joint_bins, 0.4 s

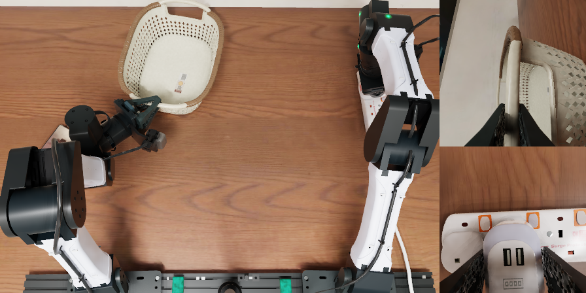R joints -6 145 128 -72 22 83, 485 -377 52, -2 -40 -92, -100 -1 3, 49. L joints 7 111 33 64 54 95, 403 175 122, 68 -72 -16, -19 4 -98, 11. Camera 36 37 893, 32 -1 -95, 0 -100 1

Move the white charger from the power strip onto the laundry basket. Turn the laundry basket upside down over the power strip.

128 125 127 128 129 128 19 128 121 128 126 130 126 0
